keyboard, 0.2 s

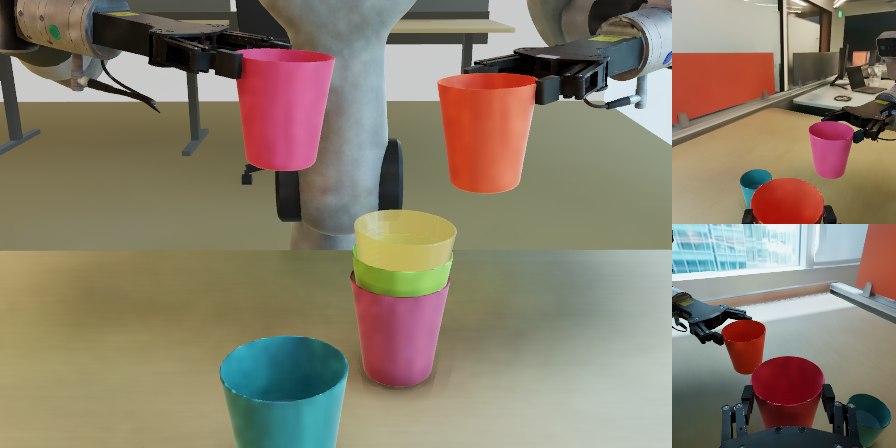R -66 62 555, 90 14 -42, -42 -1 -91, 66. L 139 83 565, -82 13 -56, -57 0 82, 68. Camera 305, 0 34 94, 100 0 0

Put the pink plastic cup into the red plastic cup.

R> x7 L> a31 f1 s23 j2 x11
